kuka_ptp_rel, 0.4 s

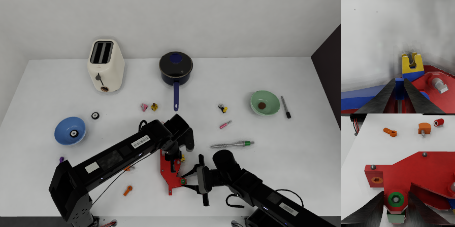R joints 36 65 24 -2 -44 -37, 146 -45 57, -3 87 -49, 100 3 -1, 27. L joints -48 108 86 -54 9 39, 251 -19 64, 1 -28 -96, -100 -3 0, 8. Camera 56 -1 805, 44 1 -90, 0 -100 -1

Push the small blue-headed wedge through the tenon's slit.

R: GRIP(0.0)
L: PTP_REL {A1 0.44, A2 -0.54, A3 -0.35, A4 -0.67, A5 -0.06, A6 0.47}
L: GRIP(0.0)
